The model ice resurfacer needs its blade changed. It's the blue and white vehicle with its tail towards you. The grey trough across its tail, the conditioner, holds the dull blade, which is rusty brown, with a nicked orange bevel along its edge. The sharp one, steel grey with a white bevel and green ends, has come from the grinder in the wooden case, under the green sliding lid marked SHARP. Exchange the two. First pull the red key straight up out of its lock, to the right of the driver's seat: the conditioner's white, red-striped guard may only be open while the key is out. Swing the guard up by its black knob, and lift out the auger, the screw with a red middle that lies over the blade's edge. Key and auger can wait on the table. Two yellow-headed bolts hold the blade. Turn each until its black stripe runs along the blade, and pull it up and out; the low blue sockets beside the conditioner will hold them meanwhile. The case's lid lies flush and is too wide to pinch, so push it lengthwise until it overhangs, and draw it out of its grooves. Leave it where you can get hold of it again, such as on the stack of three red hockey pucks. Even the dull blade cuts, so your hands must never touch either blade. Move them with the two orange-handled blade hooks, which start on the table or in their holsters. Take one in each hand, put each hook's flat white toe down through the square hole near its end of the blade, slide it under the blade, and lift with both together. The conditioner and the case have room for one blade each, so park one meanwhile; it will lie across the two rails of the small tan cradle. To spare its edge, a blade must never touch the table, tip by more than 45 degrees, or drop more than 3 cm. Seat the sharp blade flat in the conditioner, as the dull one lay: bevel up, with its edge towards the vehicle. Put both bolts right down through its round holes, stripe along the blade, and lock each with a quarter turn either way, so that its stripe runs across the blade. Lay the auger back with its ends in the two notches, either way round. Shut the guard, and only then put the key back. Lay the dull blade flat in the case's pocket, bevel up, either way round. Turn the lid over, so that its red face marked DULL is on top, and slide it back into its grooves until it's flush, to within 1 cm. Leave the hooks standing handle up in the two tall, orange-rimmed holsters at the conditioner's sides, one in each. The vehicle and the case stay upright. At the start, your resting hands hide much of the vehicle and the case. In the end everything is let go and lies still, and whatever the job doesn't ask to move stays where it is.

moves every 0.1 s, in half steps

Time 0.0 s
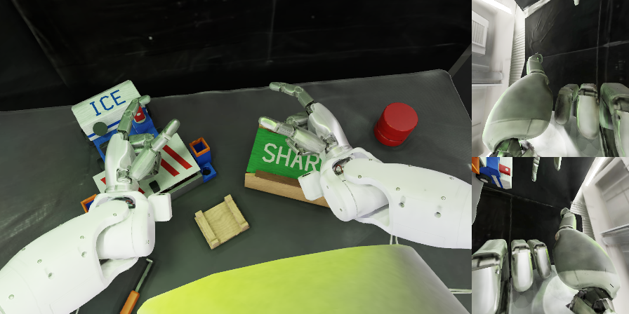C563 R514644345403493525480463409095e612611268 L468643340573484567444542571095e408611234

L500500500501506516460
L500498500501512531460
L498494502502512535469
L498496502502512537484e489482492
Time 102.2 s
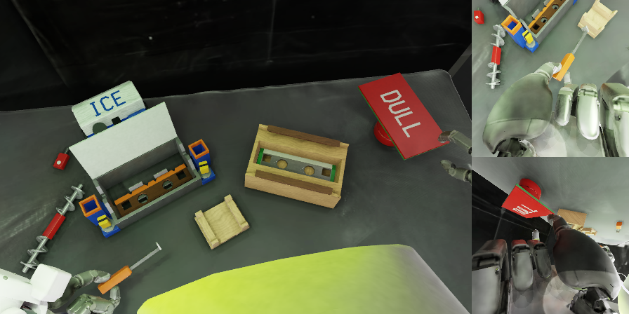C563 R601661332468573560526568431037e639603223 L444672273547554570549550428014e394587191

L495484519515526519490
L495484519515526519490
L495484519517526519490
L497484520517526519490
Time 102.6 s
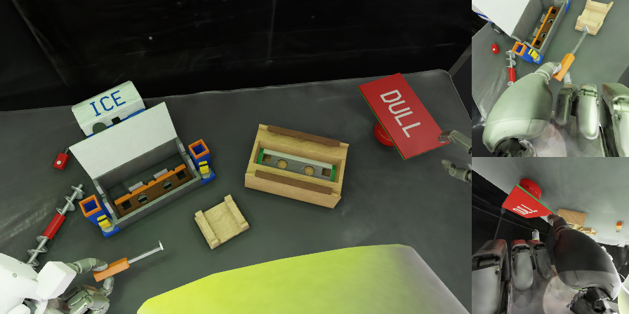C563 R601661332468573560526568431037e639603223 L443669277552554566526564428014e393586194

L497484518515526519490
L497482518515526519490
L495482519517526517490
L495484519517526517490
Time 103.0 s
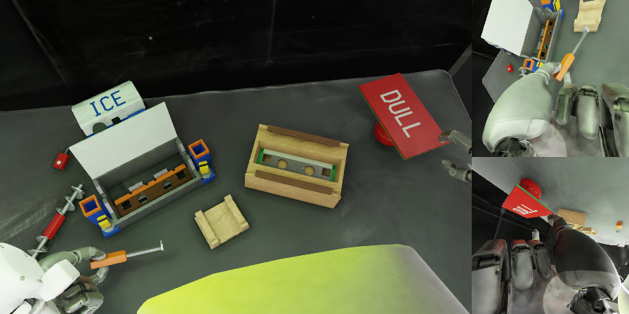C563 R601661332468573560526568431037e639603223 L442666281557553562502575434014e393584195

L497484520515526519490
L497482520515526519490
L494480523517526519490
L494482521517526519490
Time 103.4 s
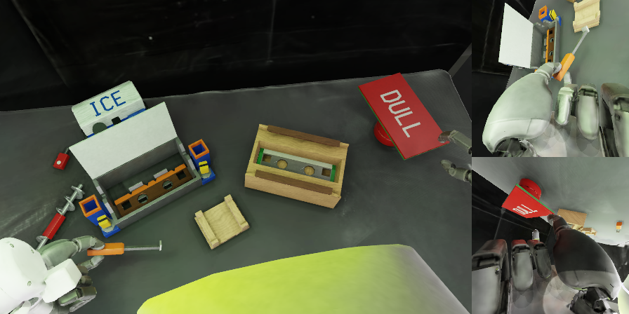C563 R601661332468573560526568431037e639603223 L441663285561555557479581445014e393579199

L495484519517526519490
L495484519517526519490e506450525
L495484519517526519490e511438532
L492480521517526521490
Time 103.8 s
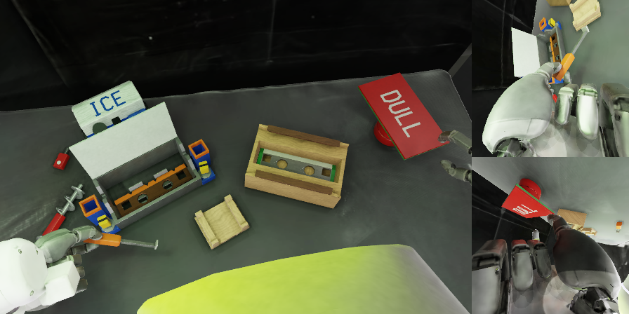C563 R601661332468573560526568431037e639603223 L440659289564557552457582462014e395569204

L495482517515526521490
L495484517515528519490e517446529
L495484519517528519490e523440534
L493484519517526521490
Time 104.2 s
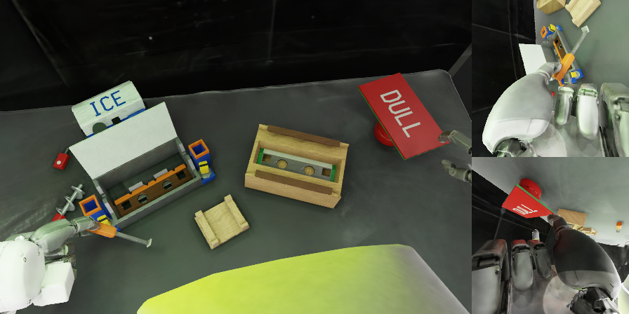C563 R601661332468573560526568431037e639603223 L439656293565561546440578482014e398560209

L495486517515526519490
L495484519515526519490
L496490511508514512490e515472519
Le510482512
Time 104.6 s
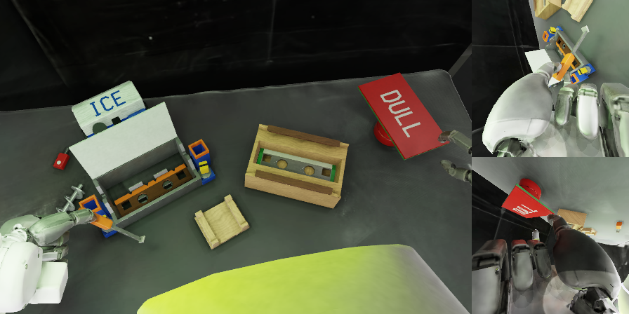C563 R601661332468573560526568431037e639603223 L438653296564564542431572497014e401555212

hold
hold
hold
L493500507505504505490e502500502
L470498523517514519490e506492513
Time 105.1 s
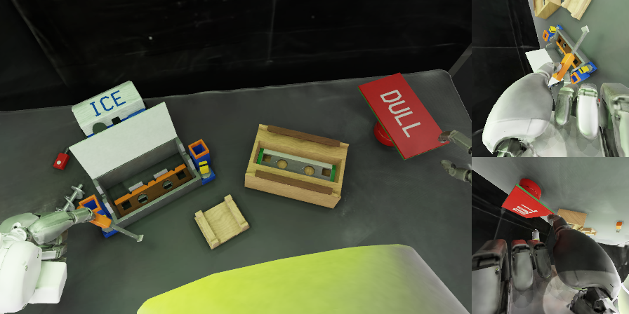C563 R601661332468573560526568431037e639603223 L436653297563565543428569502014e401554214

L446492544530526538490e514482525
L440484555538542549490e522476536
L450480554541556556490e527474543
L472480544537566555490e530476548
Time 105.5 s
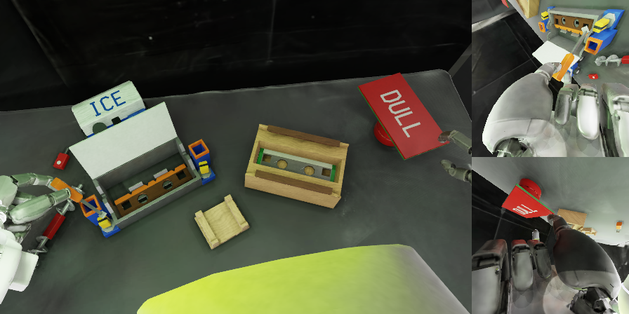C563 R601661332468573560526568431037e639603223 L425650307553573544416538540014e405550220

L495484528530572550490e531480546
L511492510522570540490e530484541
L515500496513556529490e525488533
L509502493507534517490e515494519
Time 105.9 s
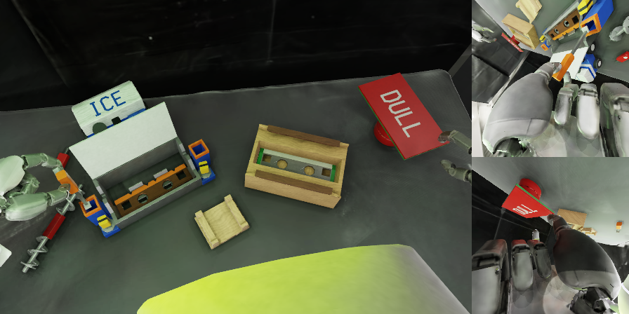C563 R601661332468573560526568431037e639603223 L426648310549581532441504581014e411546229

L503502496503514507490e505498507
hold
hold
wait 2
L502502500
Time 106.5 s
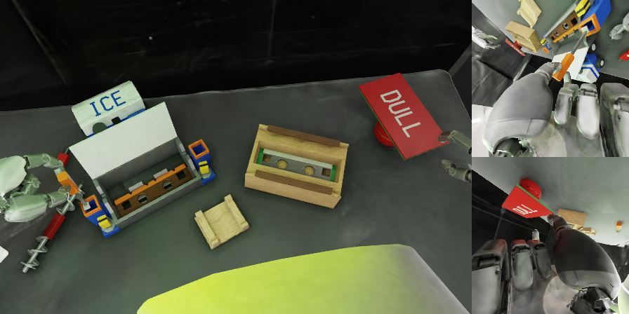C563 R601661332468573560526568431037e639603223 L426649310548582530446501584014e412547230

L502506498
L500516498
L500526500
L500528500e482528501
